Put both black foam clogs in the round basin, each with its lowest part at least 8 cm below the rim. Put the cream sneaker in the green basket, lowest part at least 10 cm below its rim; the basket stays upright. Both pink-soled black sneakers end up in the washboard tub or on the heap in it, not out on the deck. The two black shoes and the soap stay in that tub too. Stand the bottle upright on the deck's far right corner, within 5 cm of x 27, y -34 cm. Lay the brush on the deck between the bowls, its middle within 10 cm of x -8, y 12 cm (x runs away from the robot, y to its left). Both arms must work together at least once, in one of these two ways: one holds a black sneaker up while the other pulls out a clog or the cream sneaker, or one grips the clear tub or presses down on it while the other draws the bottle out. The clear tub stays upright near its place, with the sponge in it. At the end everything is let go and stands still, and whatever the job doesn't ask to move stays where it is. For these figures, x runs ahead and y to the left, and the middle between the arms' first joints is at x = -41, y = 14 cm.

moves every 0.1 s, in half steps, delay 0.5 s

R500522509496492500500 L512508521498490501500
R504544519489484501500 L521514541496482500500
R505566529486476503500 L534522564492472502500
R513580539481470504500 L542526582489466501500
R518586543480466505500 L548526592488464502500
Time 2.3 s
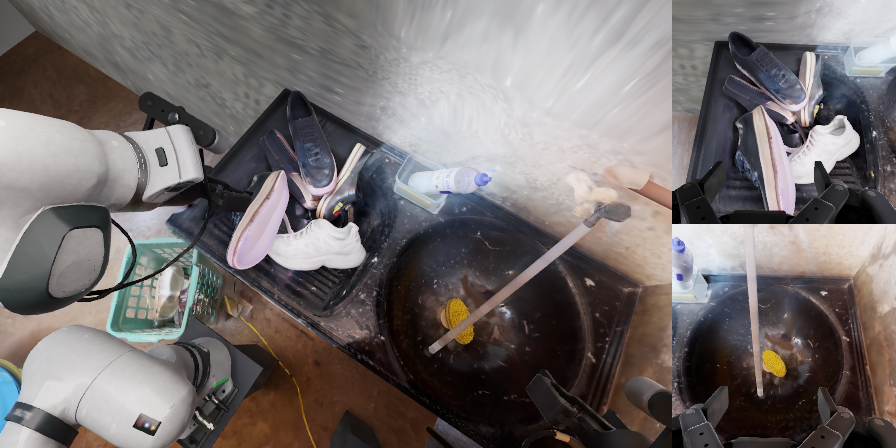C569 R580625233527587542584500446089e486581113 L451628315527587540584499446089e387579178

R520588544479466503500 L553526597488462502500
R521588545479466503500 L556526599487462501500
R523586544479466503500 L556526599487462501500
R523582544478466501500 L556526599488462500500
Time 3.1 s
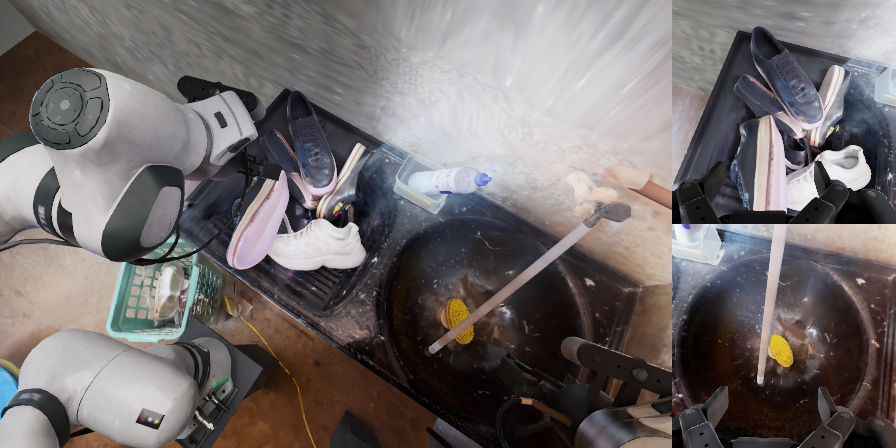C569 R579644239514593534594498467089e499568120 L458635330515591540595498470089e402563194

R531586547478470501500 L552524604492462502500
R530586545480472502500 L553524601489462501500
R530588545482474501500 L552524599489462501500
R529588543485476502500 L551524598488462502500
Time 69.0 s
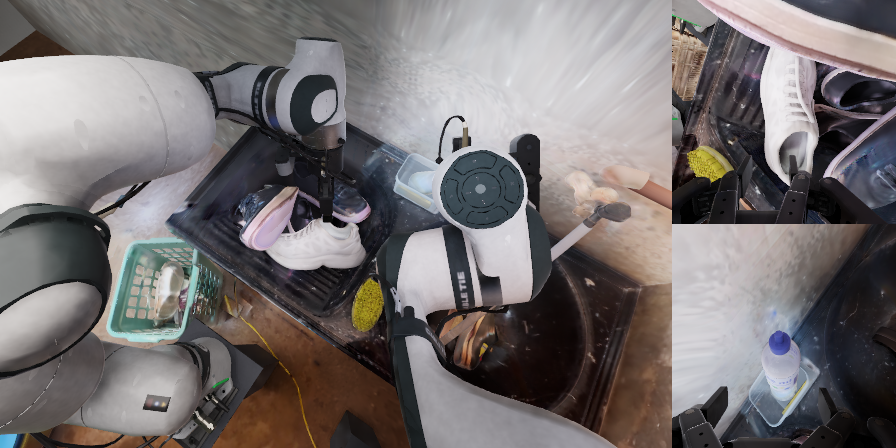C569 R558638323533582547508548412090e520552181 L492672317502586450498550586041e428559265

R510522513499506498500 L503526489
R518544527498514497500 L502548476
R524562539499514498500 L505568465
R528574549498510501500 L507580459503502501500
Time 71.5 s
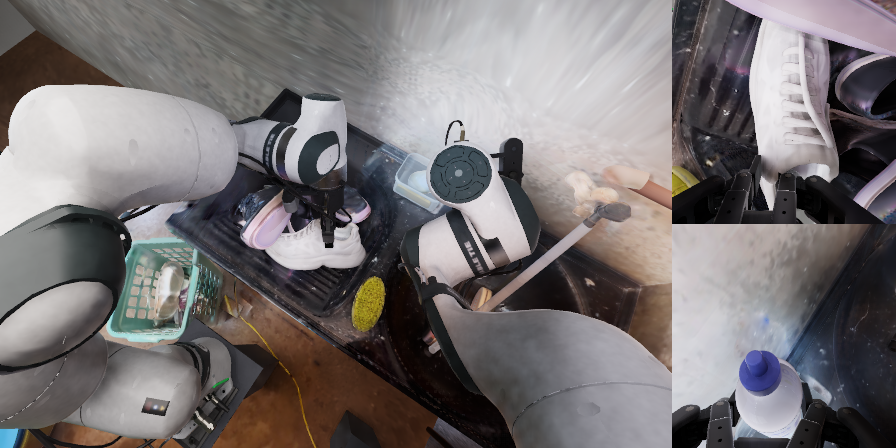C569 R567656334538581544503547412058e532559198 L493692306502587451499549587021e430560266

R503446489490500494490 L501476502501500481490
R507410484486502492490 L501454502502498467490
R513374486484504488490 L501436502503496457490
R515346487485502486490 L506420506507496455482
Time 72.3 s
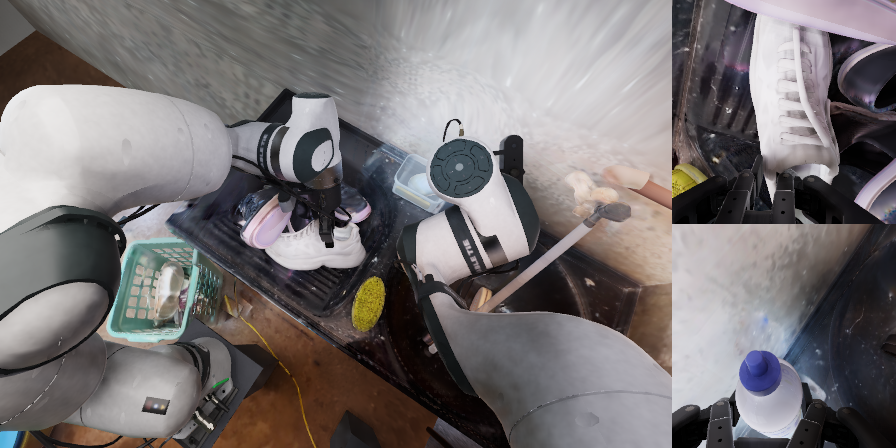C569 R567653333539583541505542410058e531558197 L494690306510585448505552585015e429559265

R515448418483498487490 L564410500514502504490
R511462430488498491490 L554418502511500507490
R518470426488498491490 L534404504518498515490
R524474422488498491490 L505394504525496523490
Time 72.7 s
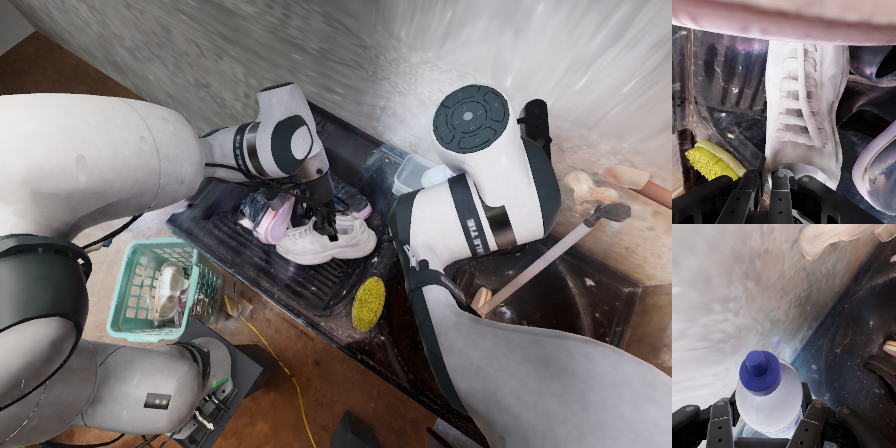C569 R569636329546582534508534406058e527555191 L497681307529582450513548587010e426556258

R525474431491500492490 L489404504523496524490
R533478428491500492490 L479392503527496528490
R537480428492500491490 L472386500529496532490
R534480439493500492490 L471400498526496529491
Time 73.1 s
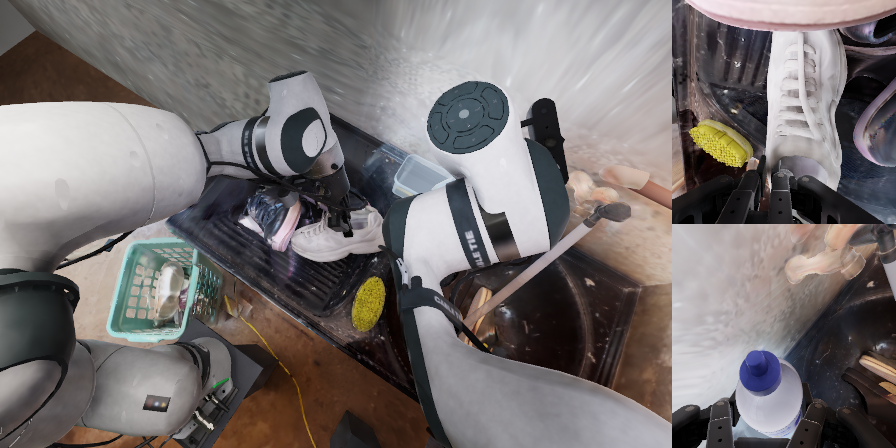C569 R570632321550581529512527404058e523553185 L506673307530584455514543589010e427554253

R539482439495500491490 L471396498528494533491
R543484439495498491490 L469392499529494534490
R539480450498496492490 L470406503527494531490
R541480451499496489490 L471404505526494529490
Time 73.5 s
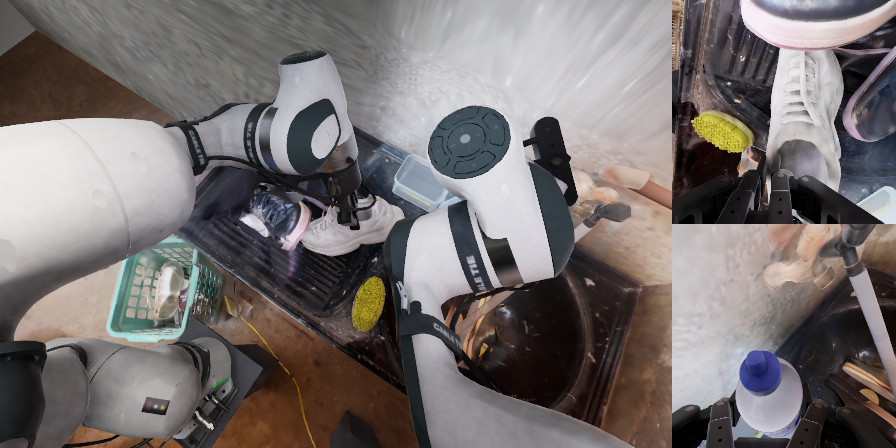C569 R573633312553581525514521403058e520552180 L508663308523591465509533594009e426553243

R538478458499496489490 L469410506525494527490
R536478459499496489490 L468414509525494527490
R533476465500498491490 L470422508521492525490
R527470478501498493490 L473438509516494521490
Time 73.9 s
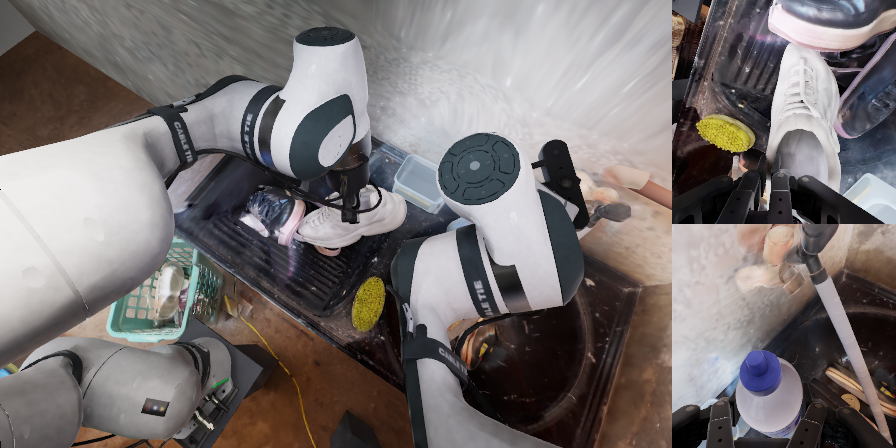C569 R577636303555581521514516402058e518552176 L507651307513597478505522597010e425552233

R526468481501498493490 L473446509514494517491
R525468483501498493490 L474454510512494516491
R527470482501498493490 L475456509512494516491
R528470484502498492490 L477456508512494516491
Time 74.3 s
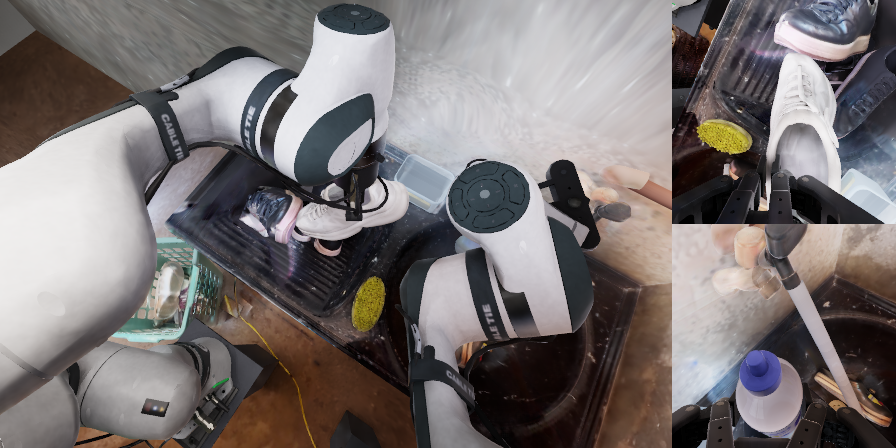C569 R581639297556580520516513402058e517551173 L506642307504599488502512599009e424552227

R528470484502496492490 L477454508512496516491
R526468485502496492490 L477454508511496515491
R525468483501498493490 L479454507511494515491
R522466490501498493490 L479460507510494513491
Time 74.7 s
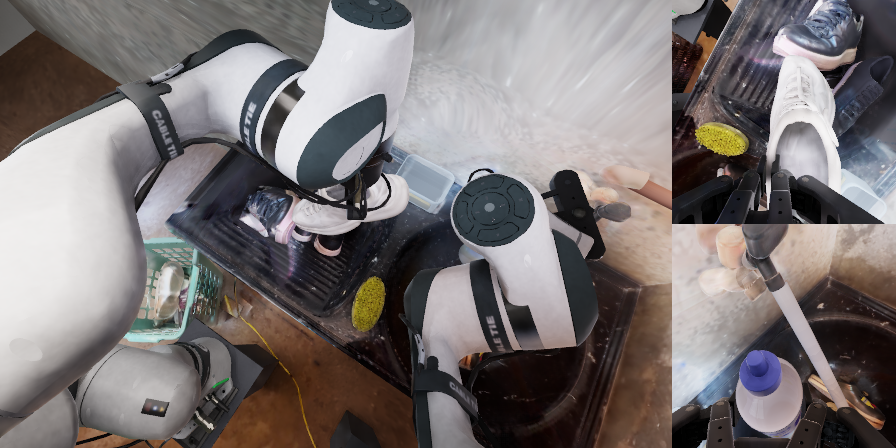C569 R583640293557580519516512402058e516551171 L505637307500600493501507600009e424552225

R520464495501498493490 L479466507509494511491
R518462499502498492490 L479470507506496510491
R518462499503498494490 L479472507506496510491
R516462500503500494490 L480472509506496510491
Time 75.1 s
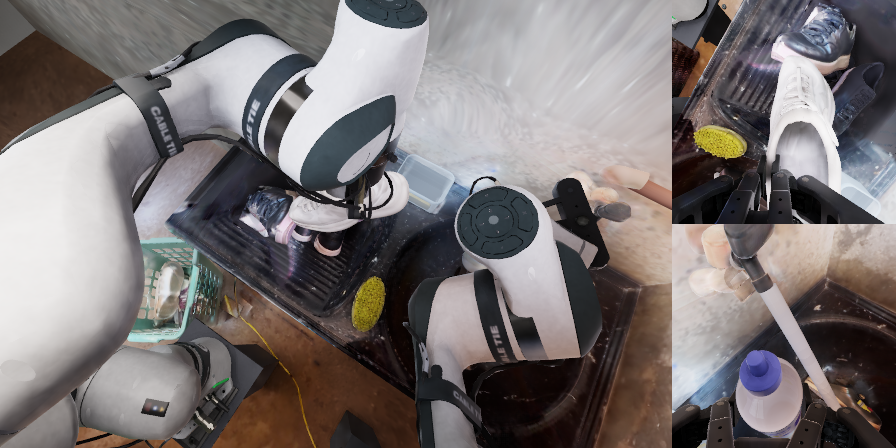C569 R585641291557580519517511402058e515551170 L504635308497600496500504600009e424552224

R517462502503500494490 L480472509506496510491
R514466501501500495490 L484474509507496508491
R509476504 L490482506505496504491
R503486505 L493490504
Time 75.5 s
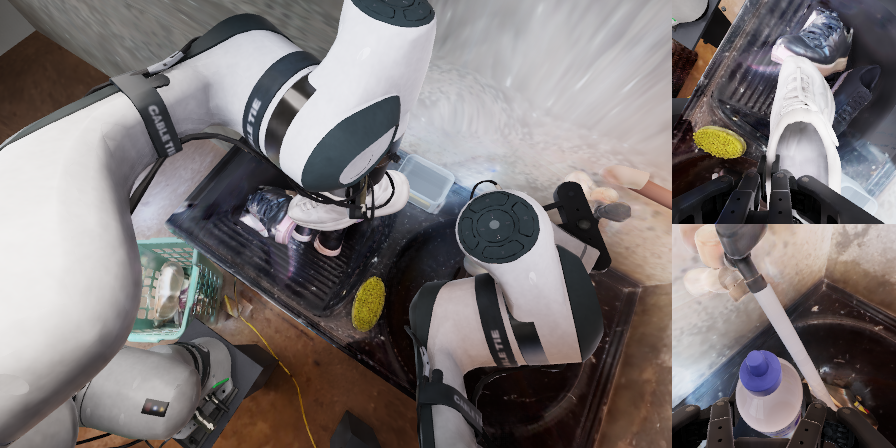C569 R585641290558580518517510402058e515551169 L504634307496600497500503600009e424552223

R501496506 L496498500
R499502505
R500504504 L500504500
R501504502 L502504499
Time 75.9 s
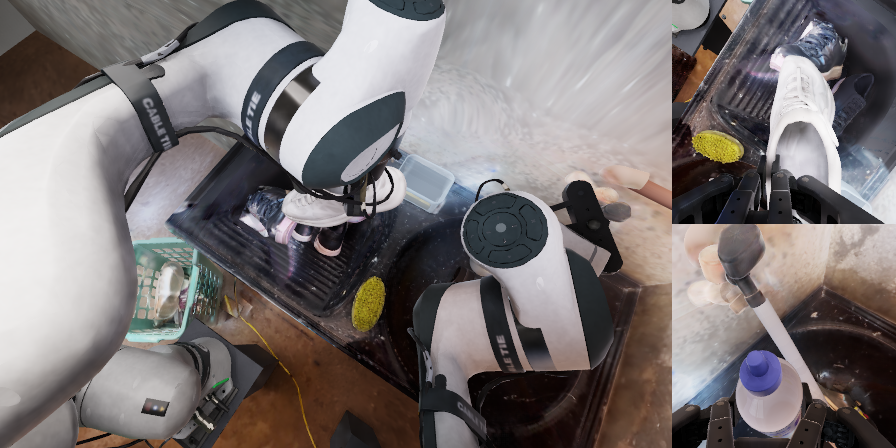C569 R587638289559578519518511402058e514551168 L502631308492600499499501600009e424552223

R501504502 L502504499
R503504501 L502504499
R501504502 L500504500
L500504500
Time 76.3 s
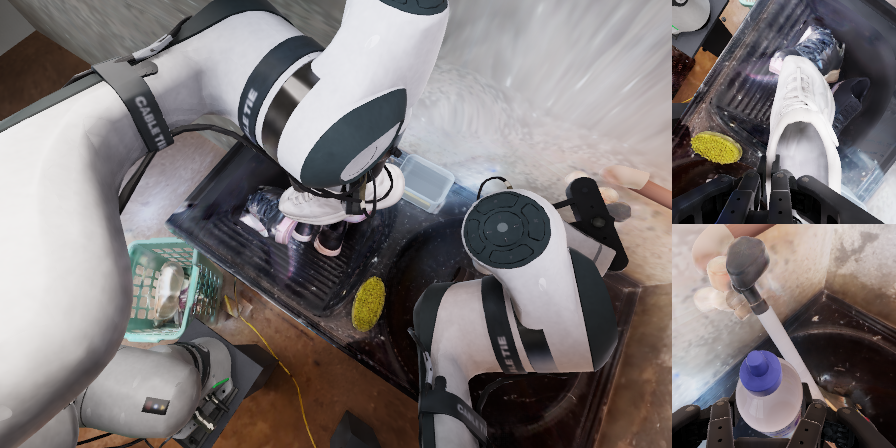C569 R587636290560578520518511402058e513551168 L502629308491600500498500600009e424552222

L500504500
L500504500
L501504502
hold
hold
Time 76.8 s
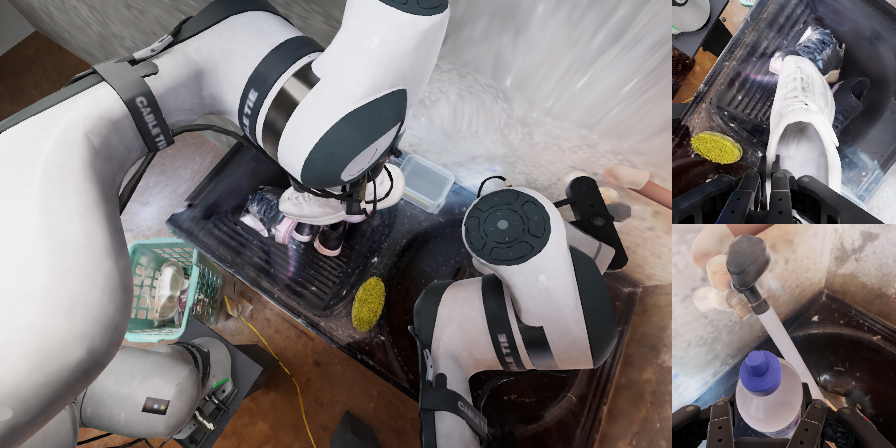C569 R587636290560578519518511402058e514551168 L502630308491600500498500600009e424552222

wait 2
R517510477499496498490 L479492516499506498491
R534522458496494498490 L453484531499510498491
R547530441494492497490 L436478541499514498491
R559534434495488496490 L420472545500518500491
R563532432497486495490 L412468543501520502491
R563530432497486495490 L409466538501520502491
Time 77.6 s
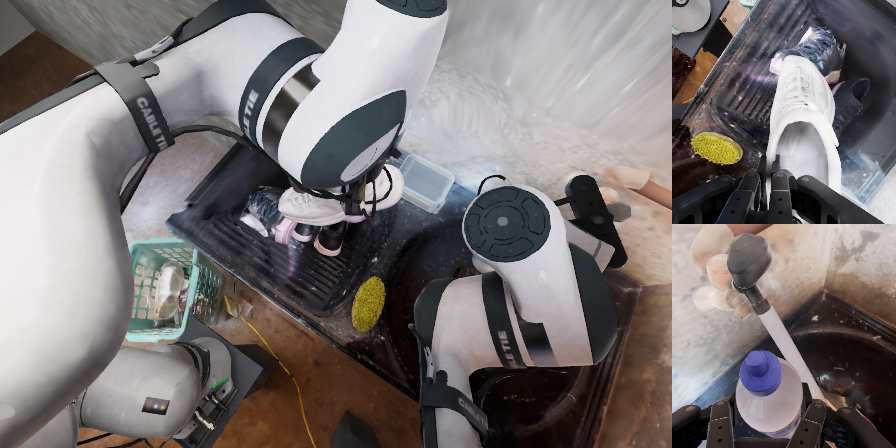C569 R587637290560578519518510402058e514551169 L501630308491600500498500600009e424552222

R566528437497486495490 L407470535501520502491
R570526444497488495490 L403474532501520502491
R572524452499488494490 L403478532501522502491
R577522465500488496490 L402484530501522502491
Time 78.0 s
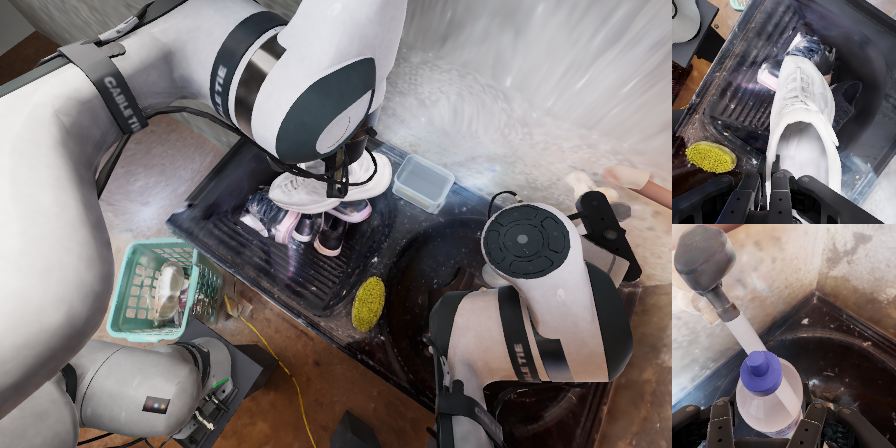C569 R595641284560578516520506402058e515551168 L494628315493600499503501600009e423552223

R581524477501490497490 L403488528501522502491
R583524488500490500490 L404492525500522500491
R588520501502492499490 L405500524500524500491
R594514516502492499490 L403506523500524500491
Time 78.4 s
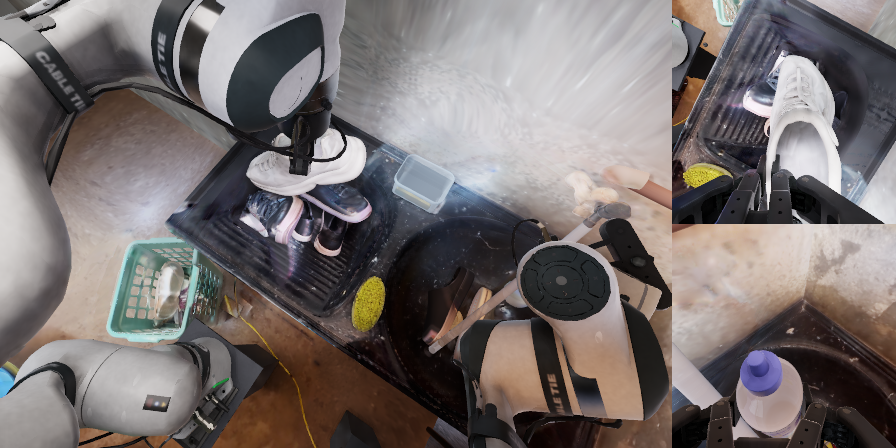C569 R606645275562577516523502403058e516551167 L481624323493600500511500599009e421552222

R596510524503494498490 L405510524502524499491
R597510530503494498490 L408516525502524499491
R599508533503494498490 L411520525503524498491
R598508534503494498490 L413522524503524498491
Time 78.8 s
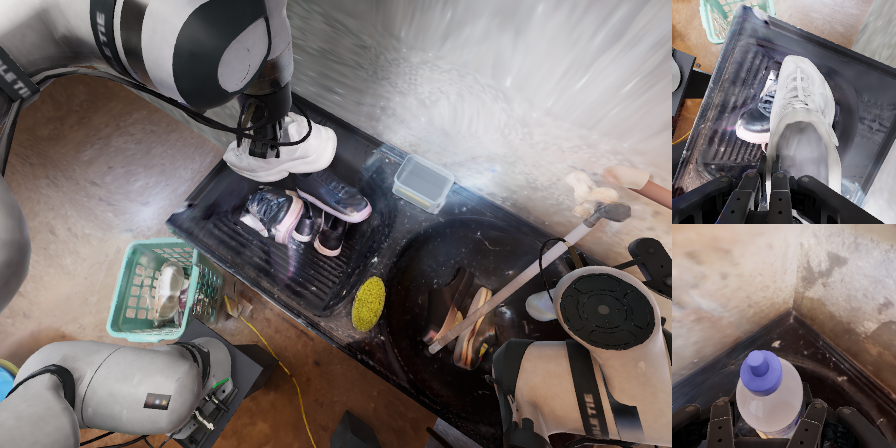C569 R618647269563576516525499403058e519551169 L468623329493600501520501598009e420552221

R599508536503496498490 L412526523502526496491
R599506536503496498490 L412528523502526496491
R599506536503496498490 L413528522504524495491
R583512533503494498490 L413530522505524497491
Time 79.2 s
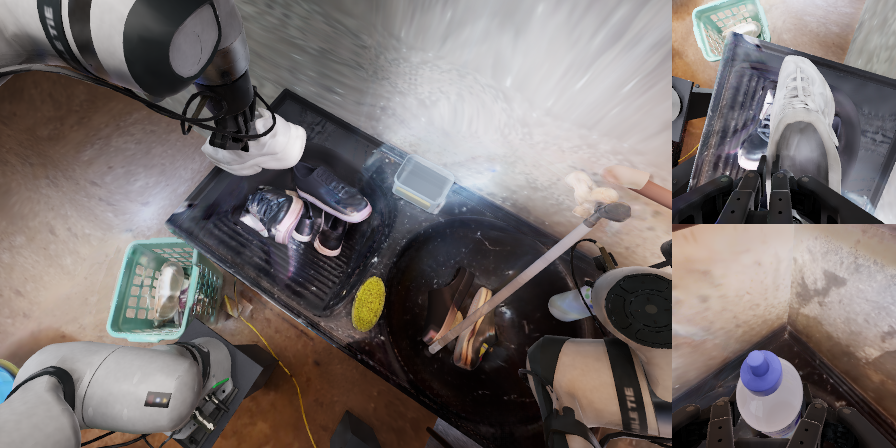C569 R632648270563576516525499403058e527552175 L453625333493600499530503596009e418552221

R565516530504494500490 L414530523503524498491
R549520525504494500490 L416530522503524498491
R532524521504496500490 L415530525502524496491
R519526517504496500490 L415532528502526496491
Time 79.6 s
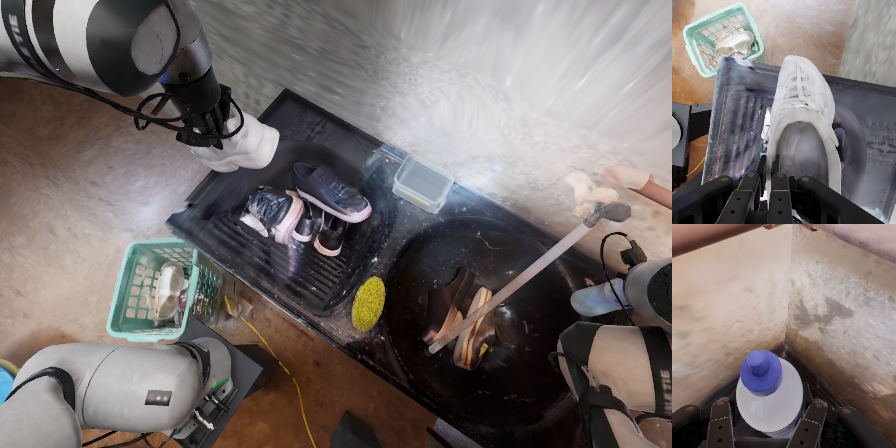C569 R646649273564575515524498403058e536554181 L440629337495600499539503592009e416552221

R510528513506494499490 L416534530501526497491
R506520510506494499490 L417536531501524497491
R503512510506496499490 L418536530501524497491
R500510509506498499490 L419536532501524497491
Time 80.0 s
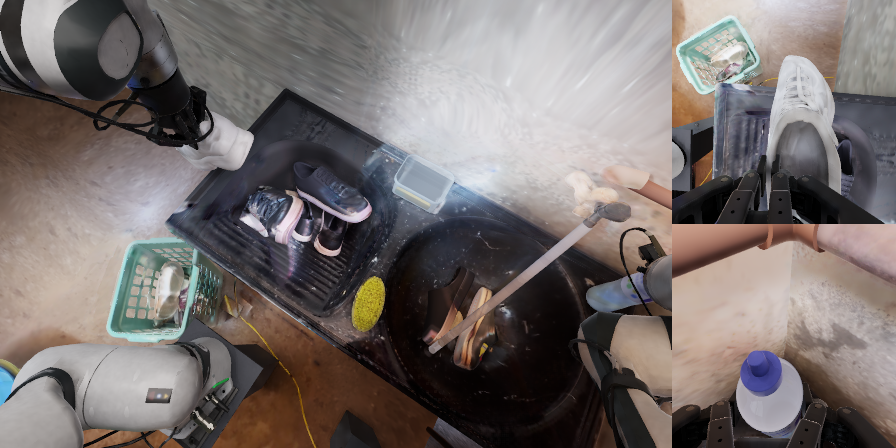C569 R655651275564575515524498403058e543557186 L426634340496600500548502588009e415552222

R499510510506498499532 L417538529501524497491
R499512510506498499532 L416538527501526497491
R499512510505498501532 L417538524501526497491
R497514506504498502524 L417540520501526497491
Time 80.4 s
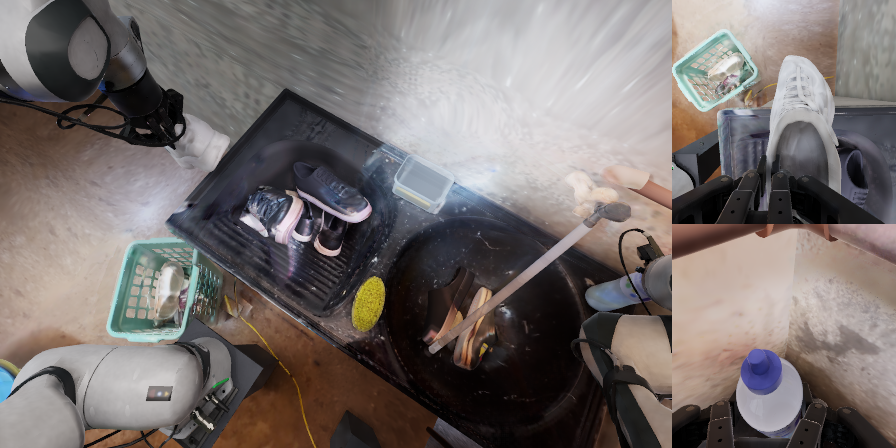C569 R657653276565575515525498403058e545558187 L412638343497600500557502582009e413551225

R496512505501498502515 L417542515499526498491
R495508503501500502505 L417544512499526498491
R476494495 L419546507499526498491
R456482488 L420548504499526498491
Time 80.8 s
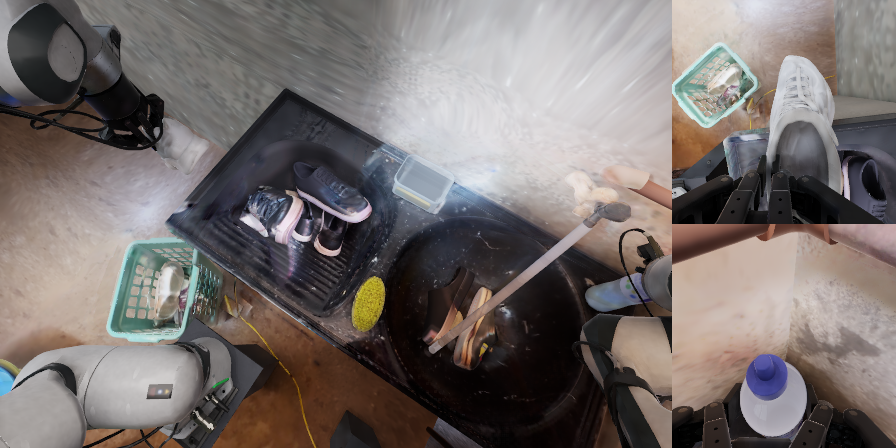C569 R658653276565574516526499403070e545558187 L399644346499600499565501576009e412551230

R438472480 L421550499499524498491
R422462468 L424554492499524498491
R413454460498500501500 L427556484499524498491
R407452454497500502500 L429558481501526497491
